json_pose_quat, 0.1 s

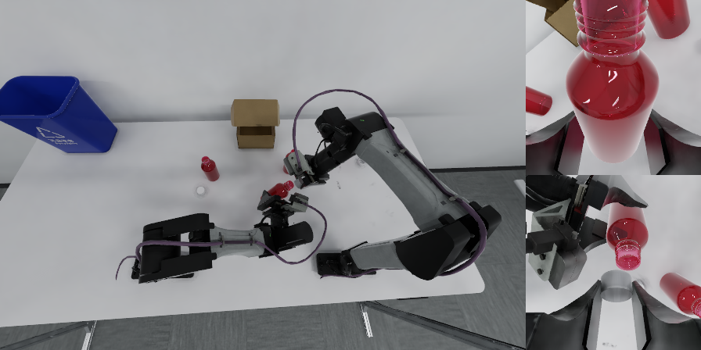R 232 -138 201, -20 60 -78, 93 36 4, 30. L 230 -57 89, 98 -3 -18, -12 -84 -52, 56. Camera -1 1 728, 44 -3 -90, -1 -100 3
{"right": {"position": [0.232, -0.138, 0.201], "rotation": [0.266, -0.530, -0.779, -0.205], "gripper": 0.030}, "left": {"position": [0.230, -0.057, 0.089], "rotation": [0.168, -0.734, 0.225, -0.618], "gripper": 0.056}}

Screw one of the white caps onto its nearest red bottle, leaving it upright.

{"right": {"position": [0.243, -0.134, 0.207], "rotation": [0.243, -0.530, -0.784, -0.212], "gripper": 0.025}, "left": {"position": [0.226, -0.049, 0.085], "rotation": [0.210, -0.724, 0.241, -0.611], "gripper": 0.051}}
